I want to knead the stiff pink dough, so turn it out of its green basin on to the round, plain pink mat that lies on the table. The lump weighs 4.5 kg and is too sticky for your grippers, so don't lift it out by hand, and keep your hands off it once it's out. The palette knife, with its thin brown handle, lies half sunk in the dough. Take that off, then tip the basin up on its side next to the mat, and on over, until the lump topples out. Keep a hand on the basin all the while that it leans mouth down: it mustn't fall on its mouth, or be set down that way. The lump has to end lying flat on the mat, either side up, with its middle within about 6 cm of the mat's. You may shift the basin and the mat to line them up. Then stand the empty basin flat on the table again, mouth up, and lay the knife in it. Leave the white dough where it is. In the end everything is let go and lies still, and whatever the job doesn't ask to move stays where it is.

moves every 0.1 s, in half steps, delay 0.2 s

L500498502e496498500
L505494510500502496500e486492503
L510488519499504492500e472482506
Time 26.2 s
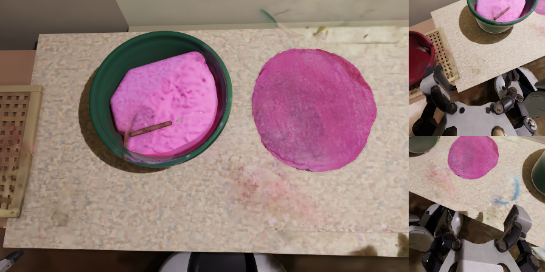C575 R614660235471562573593498538121e598659129 L389655239530559575592503461121e401655134

L514484527497506486500e459470510
L517480537497508484500e447460515
L520478544494508482500e440450521
L523478552492508479500e434442530
L525480560488506477500e431434540
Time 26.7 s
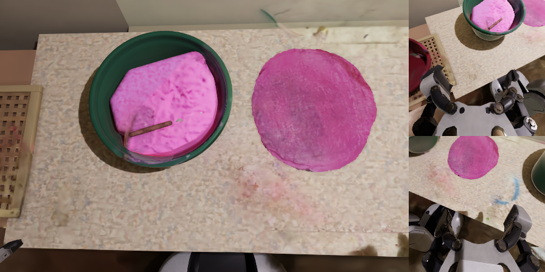C575 R614660235471562573593498538121e598659129 L393650246540556573590493457121e393649137

L526484568484504475500e432426550
L529490576482500475500e435420560
L527500584480496478500e442416569
L530510590476494480500e449414583
L530520594473490484500e458414594
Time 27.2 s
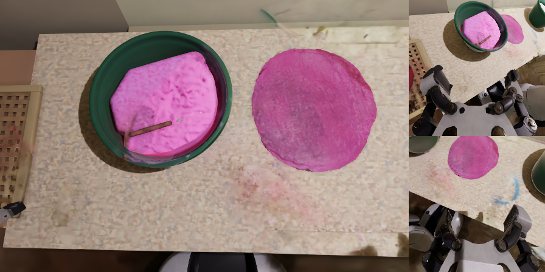C575 R614660235471562573593498538121e598659129 L400644264554552566584468457121e376631149

L528532598473488488500e471416603
L528546598473484492500e483422608
L524558596472482498500e495428611
L526566592474482502500e508436614
L526570590476480506500e520446613
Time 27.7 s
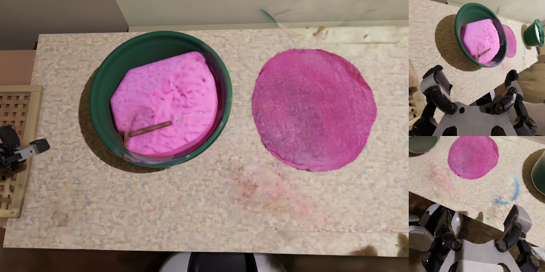C575 R614660235471562573593498538121e598659129 L408649289553559561583449477121e368611173

L519574581479480512500e529454608
L518570573483480513500e537462601
L517572563485482515500e540472593
L517566553487486517500e543480583
L516558545489488515500e542486573
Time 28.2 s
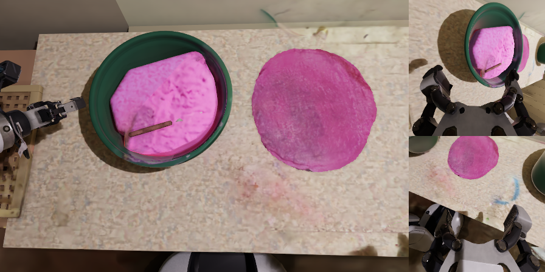C575 R614660235471562573593498538121e598659129 L414665310538572558588453502121e374598200

L513552535493490515500e539490561
L508542527495492512500e534494547
L506530520495494510500e525498534
L503518512497496506500e516500521
L502508504e507500507
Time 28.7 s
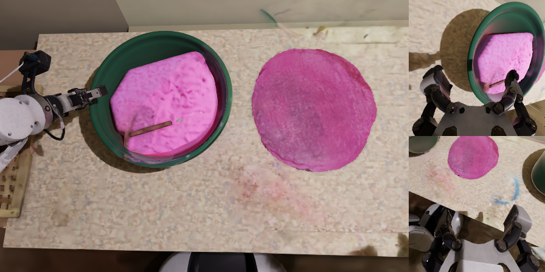C575 R614660235471562573593498538121e598659130 L417677320523580556592464513121e383595216

hold
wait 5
R500502502e500502502
R501506508501502506500e499508506
R499512516501506514500e495516514
R498520526504508522500e492526521
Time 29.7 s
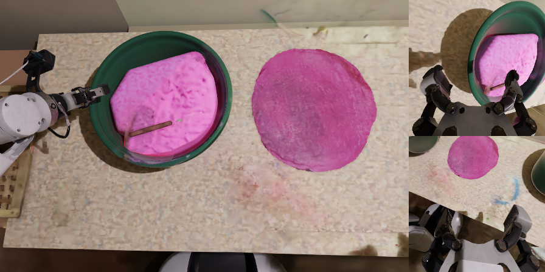C575 R614660236471562573593499538121e598660130 L418679321521581555593466515121e385595218

R495526537504510528500e488534529
R490532547503510534500e487538539
R483536560503510538500e486542547
R474542570502510542500e483546558
R461544582500508546500e480548566
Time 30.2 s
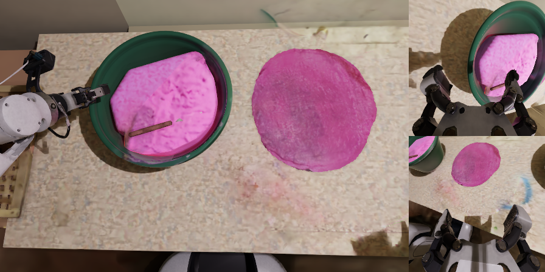C575 R613667244464553577593519530121e596667137 L418679321521581555593466515121e385595218

R446546593498506546500e478546576
R431544604496502547500e477544584
R409540614494498545500e476538594
R392536622492494543500e473532601
R372528623489490539500e471524609
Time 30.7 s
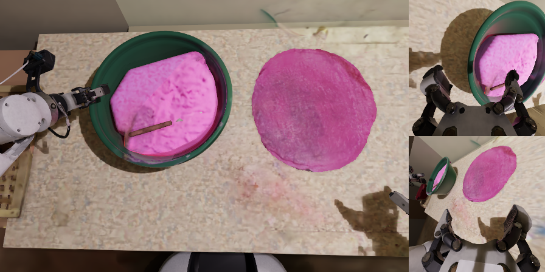C575 R600679267451538578580556523121e590677155 L418679321521581555593466515121e385595218

R356520623485486531500e472516613
R340508620484482525500e470506617
R329498613483482517500e470496617
R324492601485480507500e470484615
R325486587486478499500e470474613
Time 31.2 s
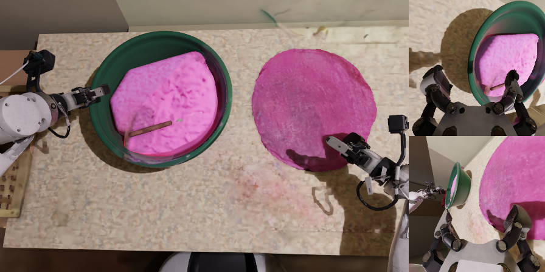C575 R565686297434532568558579519121e583681182 L418679321521581555593466515121e385595218

R332484577485480493500e469466611
R343484566489484485500e471456605
R360486554492486477500e472450597
R380488546493488470500e472444591
R401488543497492466500e473440583
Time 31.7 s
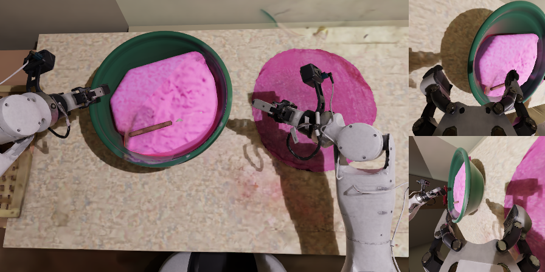C575 R525685317427545552560578516121e576674208 L418679321521581555593466515121e385595218

R423486541501496466500e476438572
R445488539503498466500e477438564
R465488539505502463500e479438556
R481484540507504465500e482442546
R491480537509504469500e485448537
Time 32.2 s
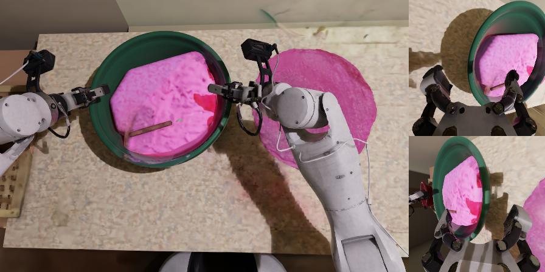C575 R505683327442566549580558517121e570660227 L418679321521581555593466515121e385595218

R501482532510506473500e488456529
R504484528508504479500e490466521
R506488522507504485500e491474515
R505492514503504492500e497484508
R500496504e498492504
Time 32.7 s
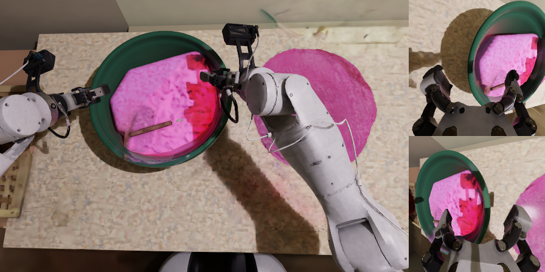C575 R504679335461573555592537516121e567649235 L418679321521581555593466515121e385595218

hold
hold
hold
hold
R500512500500500500460 L500510500500500500460
R500522500500500500460 L500520500500500500460
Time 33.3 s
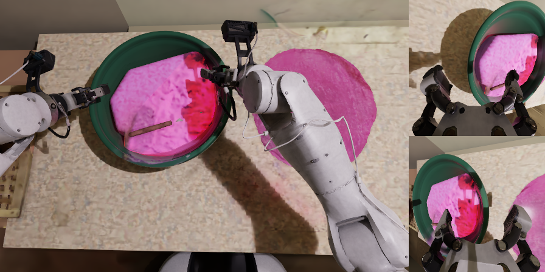C575 R504678336463574556593534515121e566647236 L418679321521581555593466515121e385595218

R500528500500500500463 L502524498500500500465
R500524498500498500482 L500522498500500500484
R500522498500498500493 L502522498500500500494
R502520500 L500520498
R502518500 L500514498
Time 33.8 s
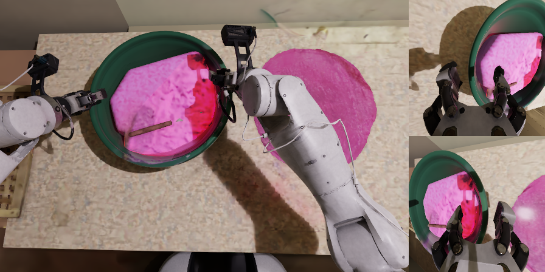C575 R504682336463574557593534516073e566649235 L418683321521580556593466515074e385596219

R502516500 L500512498
R500514500 L502512500
R500514500 L502514498
R500514500 L500512498
R500512498 L500510500
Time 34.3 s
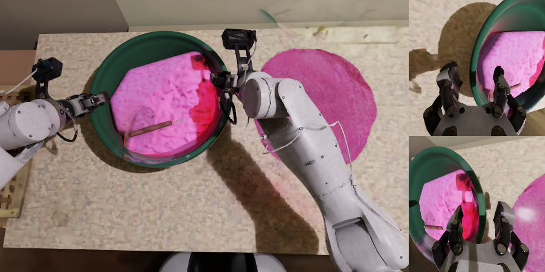C575 R504686336463574557593534516073e566650234 L418687321521581556593466515074e386598220

R500512498 L500508500
R500510500 L500508500
R500510500 L500508500e507492507
R500510500 L500508500e509492507
R498510498 L498504500
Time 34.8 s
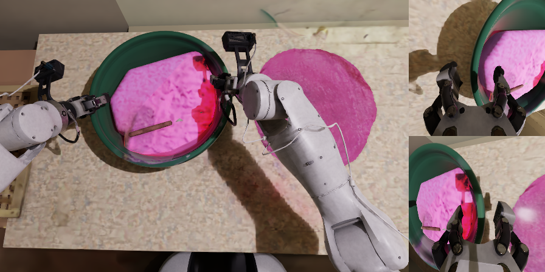C575 R504688336463574557593534516073e566651234 L418690321521581555593466515074e386599220

R498510498 L500504500
R500510500 L500506500
R500510500 L502508500
R500510500 L500508500
R500510498 L500508500
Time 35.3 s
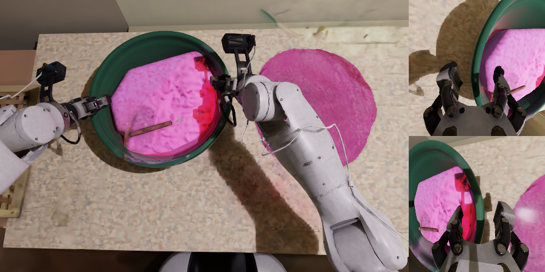C575 R504690336463574557593534516073e565651233 L418691321521581556593466515074e387598221

R500508500 L500506500
R500506500
Le506492503
Le506492503
hold
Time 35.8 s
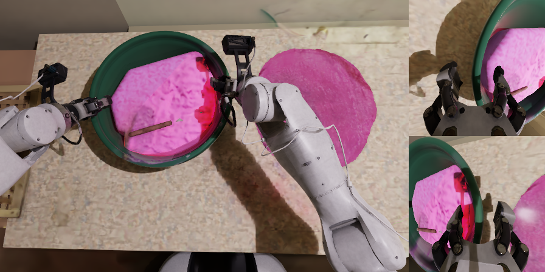C575 R504691336463574556593534516073e565652233 L418693321521581555593466515074e388599222

hold
hold
hold
hold
hold
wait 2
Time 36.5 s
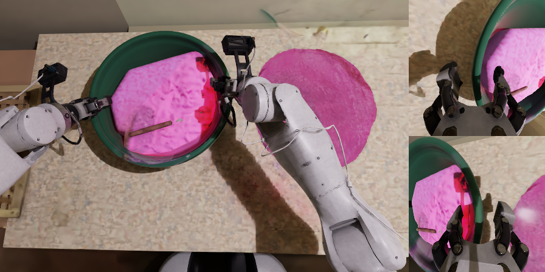C575 R504692336463574556593534516073e565652233 L418693321521581556593466515074e388598222

R500500500500500498460 L500500500500500500460
R500500500500500500460 L500500500500500500460
R500498500500502500460 L500500500500500500460
R502498500500502500460 L500500500500500500460
R500498500500500500470 L500500500500500500471
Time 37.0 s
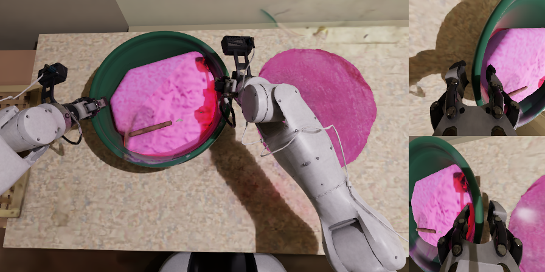C575 R504692336463574556593534516036e565652233 L418693321521581556593466515035e388598222

R504500502500500500483 L498502498500500500483
R504500502500500500482 L498502498500500500483
R504500502500502500482 L498502498500500500483
R501492506 L496494502
R497484508 L497486506
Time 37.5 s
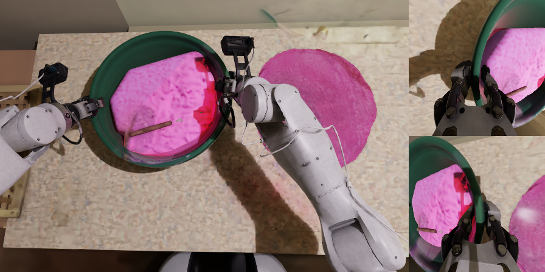C575 R504692336463574556593534516018e565652233 L418692321521580556593466515019e388598222

R495478510 L497480510
R493474515 L497476516
R491468517 L498470520
R491464517 L496466522
R491460517506498501490 L496462524506498499490
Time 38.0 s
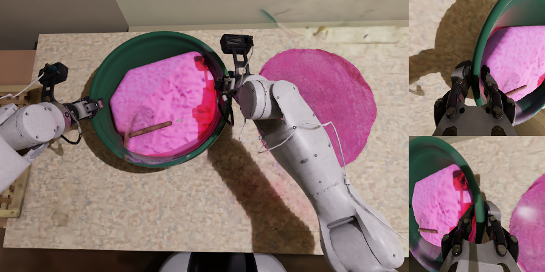C575 R503692336464576555593534515019e563650234 L418692320521582553593466515019e389597223

R492456519506498501490 L496458528508498499490
R495452516508500501490 L498452528510498499490
R497448516510500501490 L500450528510498499490
R499448512510500501490 L504450524510498499490
R499450510510500501490 L506454520510498497490
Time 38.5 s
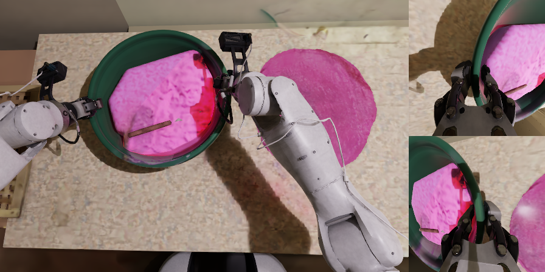C575 R503690336464577553593534514020e563649235 L418691320520583552593468516019e389596222

R501450508510500503490 L507454515510500497490
R502454504508498503490 L509456513510500497490
R506456499508498503490 L513460509508498499490
R508458499510500503490 L515462509510498499490
R510460495510500503490 L515464507510498497490
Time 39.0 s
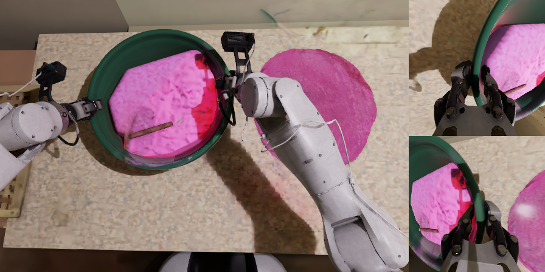C575 R505688334464577553593533514020e566650234 L419688318520583552593467516019e387595221

R511460493508500503490 L516464503510498497490
R513462491508500503490 L518466500510498497490
R513460493510500503490 L518464502510500497490
R513462493510500503490 L518464504510500499490
R515462493510500503490 L520464504510498499490
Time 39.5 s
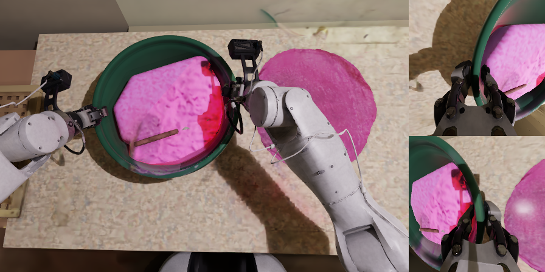C575 R509688329464577553593533514020e572653231 L423688312520583552593467516019e385594218

R515460493508500503490 L520466502510498497490
R506460501508500503490 L513466511510500497490
R506460501510500503490 L511464513510500499490
R512460497510500503490 L517464509510498499490
R515460493510500503490 L522466504510498497490
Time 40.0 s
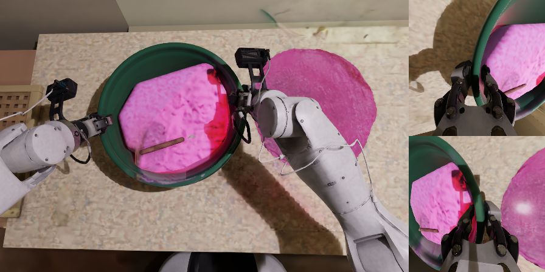C575 R512688323465577553593533514020e578656228 L427688307520583552593468516019e383593215

R515460493508500503490 L520466502510498497490
R513460493508500505490 L520464504510500497490
R515460493510502505490 L520464504510500497490
R515460493510502503490 L520466504510498499490
R508460501510500503490 L515468511510498499490
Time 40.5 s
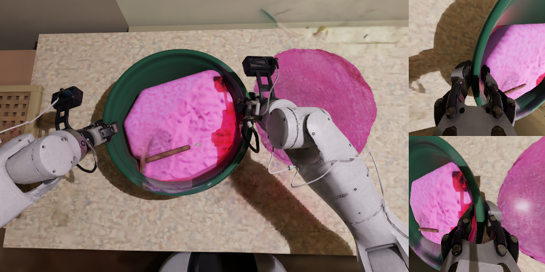C575 R517688318464577553593533515020e583658225 L431688302520583552593467516019e382593213

R508460503510500503490 L515466511510500497490
R512460499510500503490 L519466508510500497490
R518460494510500503490 L522468504510500497490
R517462492508500503490 L522468502510500497490
R515460493510502505490 L522466502510500497490
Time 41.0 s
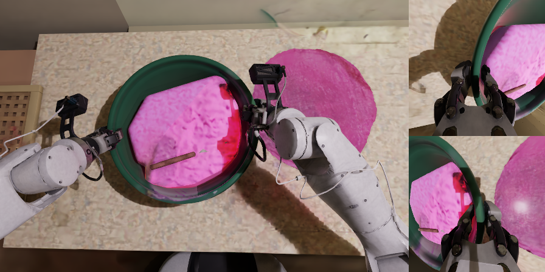C575 R520688313465577553593533515020e588659221 L435688297520583552593468516019e381593211

R516460497510502505490 L522466504510500499490
R516462499510500503490 L521468506510498499490
R512460503510500503490 L517468511510500497490
R508464505510502503490 L515472513510500497490
R508468505510502503490 L513474515510500497490
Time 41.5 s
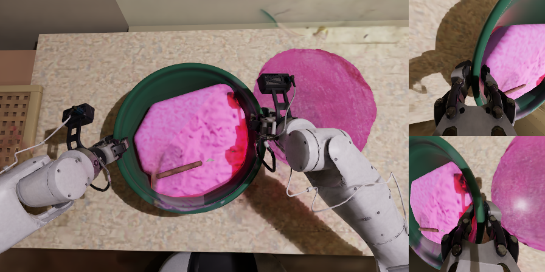C575 R524688308464577552593533515020e593661217 L439688291520583552593468516019e380593210

R509468507510502503490 L513476517510500497490
R505472510510502503490 L512480519510500497490
R503474514510500503490 L510482521510498499490
R503474514510500503490 L510482521510498499490
R503474514510502503490 L510482521510500497490
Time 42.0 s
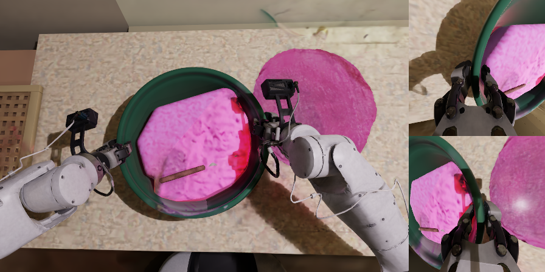C575 R526689305464577552593533515020e595662214 L440689289520583552593468516019e380593210

R503472516510502503490e496508494 L508480523510500497490
R503474514510502503490 L508480521510500497490
R501474514508502503490 L508482519508500497490
R501476514508502503490 L508484519508500497490
R501478514508500501490 L508484517508500497490
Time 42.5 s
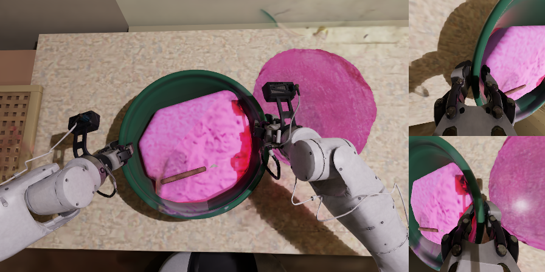C575 R527691305464577553593534515020e595663212 L441691289520583553593467516019e380594210

R503478512508500501490 L508484517508500499490
R503478512508502501490 L508482517506502499490
R503480512508502501490 L509484515506502497490
R503482510506502501490 L509486513506500497490
R505484510506502501490 L509488511506500497490
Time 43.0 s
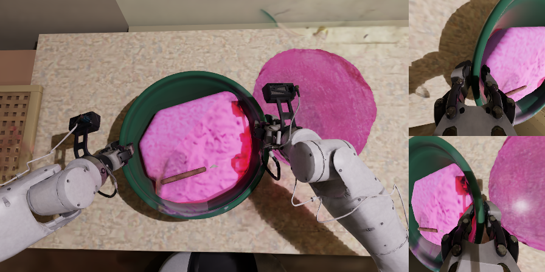C575 R527691304464576554593534515019e595664212 L441692289520582553593467516019e380595211

R507486507506502501490 L509488511506502497490
R507488507506500501490 L509492509506502497490
R507492507 L509494507
R506492505 L508494505
R506492505 L508494505
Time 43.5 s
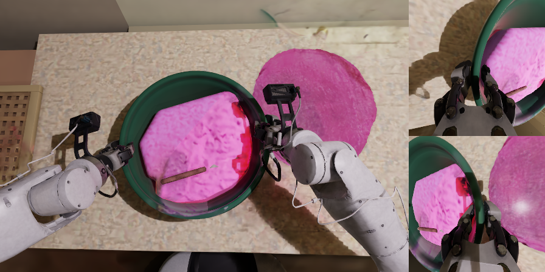C575 R527691304463575555593534516019e595664211 L441692290520582554593467516019e380595211

R507492507 L508494505
R507492507 L508494505
R507492507 L508494503
R507492507 L508494503
R507492507 L508494505
R507492507 L508494505
R507492507 L508494503
R507490507502502500540 L508492503502502498540
R507490507502502500540 L508492505502502498540
R502490504502502500540 L506490503502500500540
R496496496500500500540 L502492500500500500539
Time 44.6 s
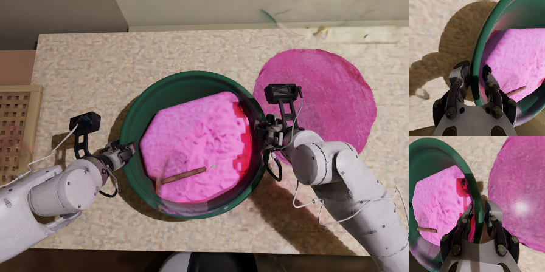C575 R528690305464574556593534516034e595664211 L442691290521581555593466515036e380595210

R494460497500498500526 L504458500500500500525
R496426496500498500513 L502424500500500500512
R494400501 L504402504
R496398500 L502398504
R496436502 L502434504
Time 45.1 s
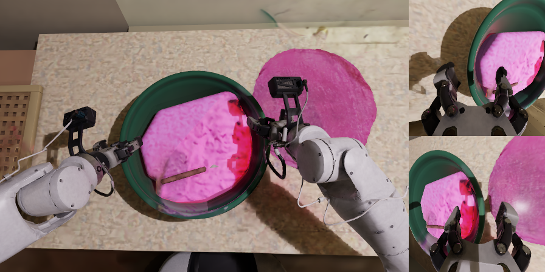C575 R528681305464575556593533515083e596661214 L442682290520581555593467515084e379592208

R496476502 L502474504
R496502496
R496502496
R496502496
R496502496
R498502498
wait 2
L510500501500506500500e504496506
L535500507500520502500e516488523
L567500512499540508500e534476547
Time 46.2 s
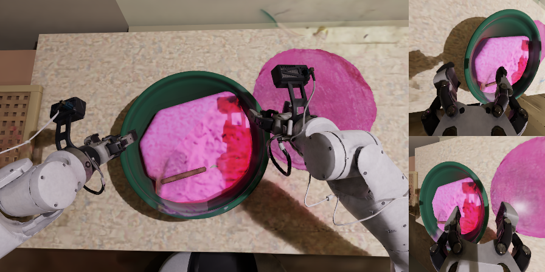C575 R528670305464574557593534516083e597657218 L442671290521581555593466514084e378589205

L597506506497558514500e554470570
L616514494494574519500e573468582
L620528474490584527500e590472589
L611540458487590535500e606478587
L596548444485594541500e615488582
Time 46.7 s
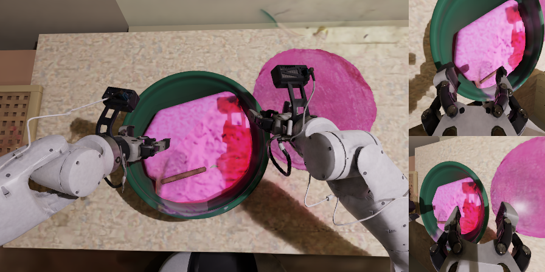C575 R528670305464574557593534516083e597657218 L463673289535586538592477468084e390584218

L572546446486590545500e616498570
L550540452488582545500e611506557
L533532467491570541500e598510542
L522522480495552533500e577510528
L515512491498530518500e548508516
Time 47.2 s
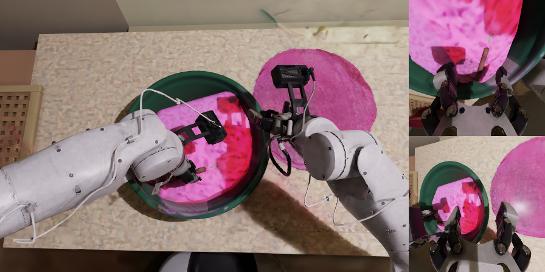C575 R528670305464574557593534516083e597657218 L480684276513599504546497411084e416581235

L510504497501512506500e519504506
L504502500
L504502498
L504502498
L504500498
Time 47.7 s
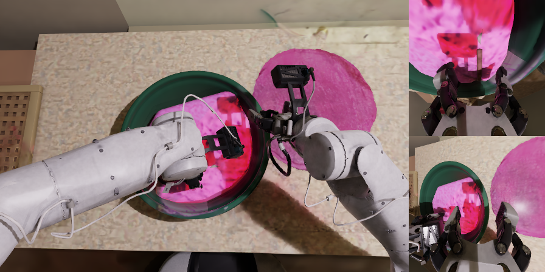C575 R528670305464574557593534516083e597657218 L482686274502600501528501404084e426582238

L504500498
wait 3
L502504500498500500460
L502506498498500500460
L502508500500500500470
L502508500500500500490
L500508498
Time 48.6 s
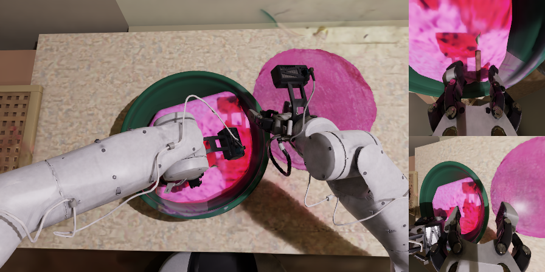C575 R528670305464574557593534516083e597657218 L483687274502600500528500404048e426583239

L500508500
L500508500
L498508500
L498508502
L498510500
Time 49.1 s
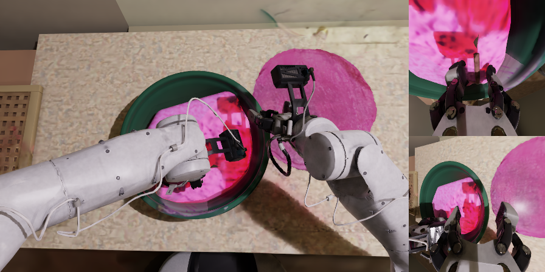C575 R528670305464574557593534516083e597657218 L483688273502600500527499404042e426584239

L498506502
L498506502
L498508502
L498510502
L496510502
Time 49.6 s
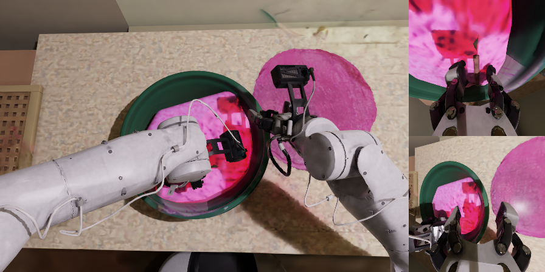C575 R528670305464574557593534516083e597657218 L484690273502600500527499404042e427585240

L496508502
L498508502
L498508502
L498510502
L496510502
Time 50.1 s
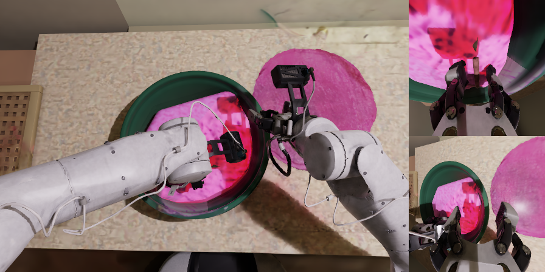C575 R528670305464574557593534516083e597657218 L484692273502600500527499404042e427586240

L496510502
L496508502
L500500500
hold
hold
